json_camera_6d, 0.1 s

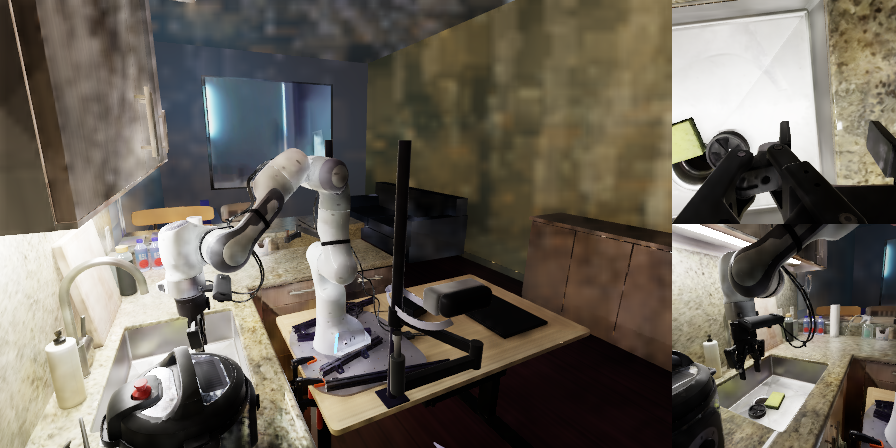R -358 334 894, 10 96 25, 30 21 -93, 56. Camera 834, 0 -97 -24
{"arm": {"position": [-0.358, 0.334, 0.894], "rotation": [0.949, -0.169, 0.266, 0.299, 0.211, -0.931], "gripper": 0.056}}

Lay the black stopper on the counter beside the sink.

{"arm": {"position": [-0.414, 0.406, 0.930], "rotation": [0.948, -0.146, 0.283, 0.309, 0.218, -0.926], "gripper": 0.036}}
